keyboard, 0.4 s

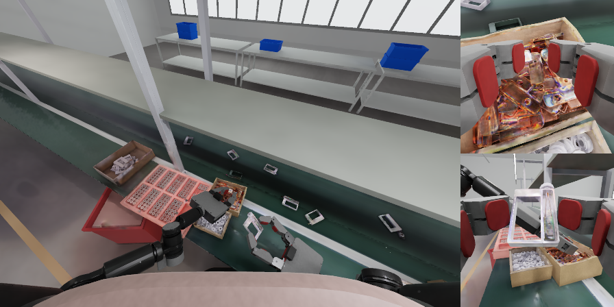R 97 643 212, -78 -16 61, 61 3 79, 33. L 10 800 443, 49 59 65, 78 4 -62, 35. Base. Camera 879, 1 73 69, 100 -1 0

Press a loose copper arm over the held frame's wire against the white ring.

R> x9 L> a1 f5 x1
